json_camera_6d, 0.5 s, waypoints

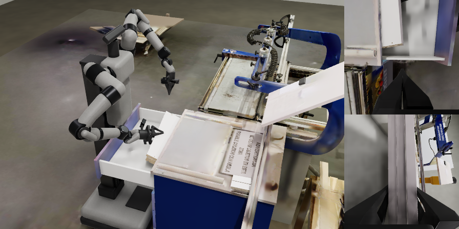R -68 121 1962, 91 6 41, 34 -69 -65, 49. L -17 -134 2114, -7 96 26, -95 -14 29, 0. Camera 1166, 0 -83 -56
{"right": {"position": [-0.068, 0.121, 1.962], "rotation": [-0.238, -0.726, 0.646, 0.338, -0.685, -0.645], "gripper": 0.049}, "left": {"position": [-0.017, -0.134, 2.114], "rotation": [-0.318, 0.222, -0.922, -0.946, -0.142, 0.292], "gripper": 0.000}}

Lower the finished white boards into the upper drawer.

{"right": {"position": [-0.061, 0.167, 1.975], "rotation": [-0.248, -0.654, 0.715, 0.234, -0.756, -0.611], "gripper": 0.008}, "left": {"position": [-0.017, -0.134, 2.114], "rotation": [-0.319, 0.222, -0.921, -0.945, -0.142, 0.294], "gripper": 0.000}}
